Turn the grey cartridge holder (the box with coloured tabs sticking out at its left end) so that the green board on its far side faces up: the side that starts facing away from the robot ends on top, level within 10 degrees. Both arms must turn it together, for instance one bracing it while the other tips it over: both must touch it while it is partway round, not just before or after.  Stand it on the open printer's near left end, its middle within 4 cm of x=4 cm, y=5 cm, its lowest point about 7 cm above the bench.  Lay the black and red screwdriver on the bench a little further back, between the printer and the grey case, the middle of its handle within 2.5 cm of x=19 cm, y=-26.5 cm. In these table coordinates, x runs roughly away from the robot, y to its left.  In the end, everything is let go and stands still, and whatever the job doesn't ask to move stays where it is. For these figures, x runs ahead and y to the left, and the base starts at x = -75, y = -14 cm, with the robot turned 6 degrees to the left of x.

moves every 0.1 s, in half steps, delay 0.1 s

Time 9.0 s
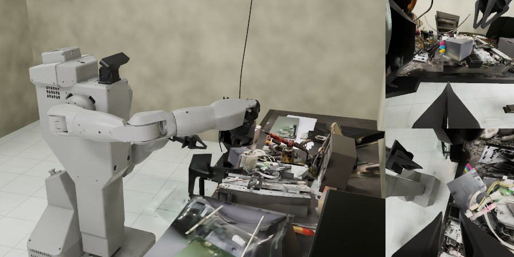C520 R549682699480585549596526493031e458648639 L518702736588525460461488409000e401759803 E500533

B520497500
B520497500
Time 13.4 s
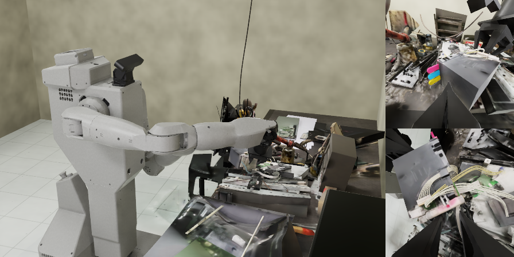C520 R565702693480586547597524498031e474656632 L553703721590525465467489406000e443756801 E500533

R465494504502506506500 L494502474498518501500
R462492503505504507500 L494504474496520502500e530484546
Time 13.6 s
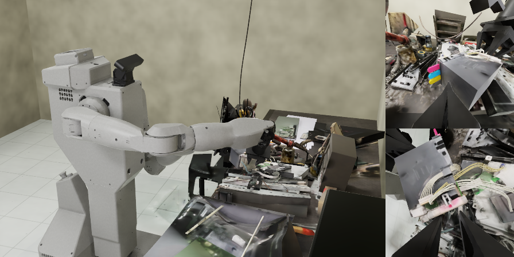C520 R563702692482586547597523494031e472656628 L554703721590524463464490407000e445755804 E500533

R464492506504504505500 L494504474496520502500e535480553
R464494508504504505500 L494504474498520501500
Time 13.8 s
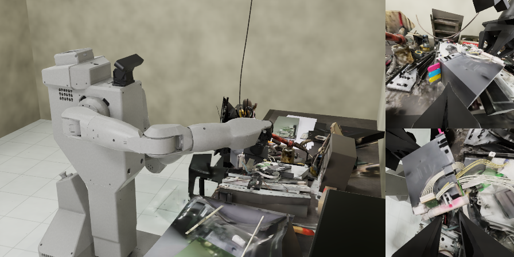C520 R561701691482586547597524492031e470656625 L554704720588525459460489409000e448754808 E500533

R466492512504504505500 L495500476498518501500
R466492512505506502500 L492500475496518502500e532480541
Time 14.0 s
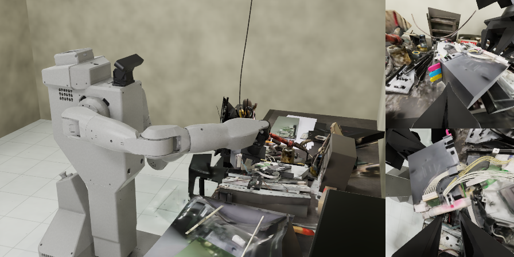C520 R559701690483586548597524491031e468656623 L554704720587524457458490410000e450753812 E500533

R469492513505506502500 L492500475498518501500e538474549
R467492515506504504500 L492502475500518500500
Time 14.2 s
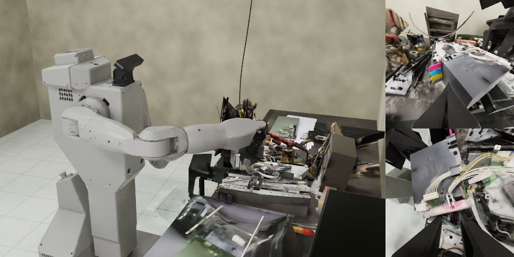C520 R556701689485586548596524487031e466656619 L555704719585524453454489412000e452751816 E500533

R475492517506502504500 L492502480498514501500
R483492522 L485502474497512503500e520488518
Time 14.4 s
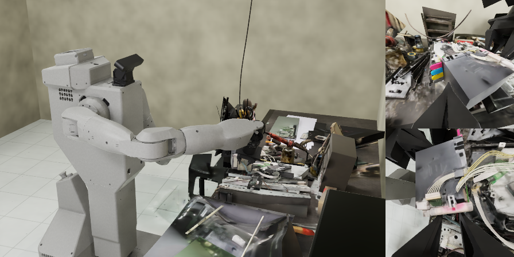C520 R555701689485586549596525486031e465656618 L555704719584524452453490412000e454749819 E500533

R487494527 L480502467497510503500e522486517
R488494533 L479502463499510503500
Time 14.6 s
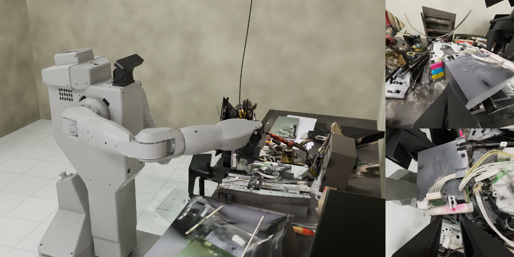C520 R554701689485586549596525485031e464656617 L555704719584524452453490412000e456748820 E500533

R487494536 L478502462497512503500
R487494536505496502500 L476502462495514504500
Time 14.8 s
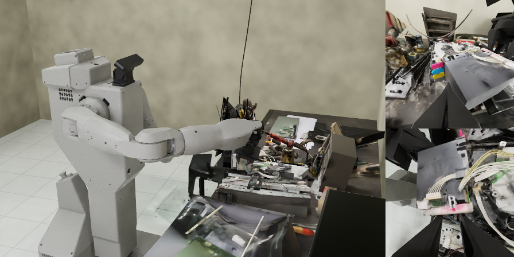C520 R554701689486586549595525484031e464657617 L556704719585525454455491411000e457747821 E500533

R487494536505494502500 L476500462494516502500e508496503
R486494534505494502500 L474502463495516504500e506496504
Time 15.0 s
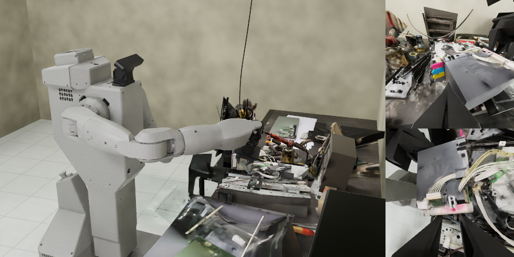C520 R554701689486586549595525484031e464657617 L556704719586524454455491411000e458747821 E500533

R486494534505494502500 L474502463495516504500
R487494536505494502500 L474502463495516504500
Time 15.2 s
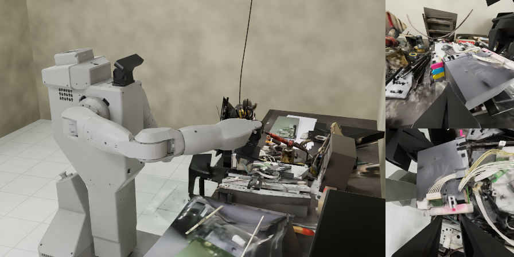C520 R554701689486586548595525483031e464656617 L556704719585524454455492411000e458747822 E500533

R486494534505494502500 L473502461495516504500
R486494534505494502500 L473502461495516504500
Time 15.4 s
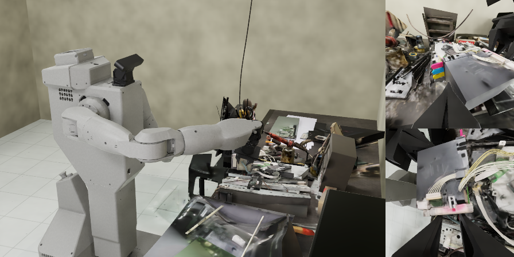C520 R554701689486586548595525483031e464656617 L556704719585524454455492411000e458747822 E500533

R488494533505494502500 L474502463493516505500
R485484538510494503500 L473486459493516505500
R484472541512494502500 L469472456495516504500
R484464541514494498500 L469462456494516500500
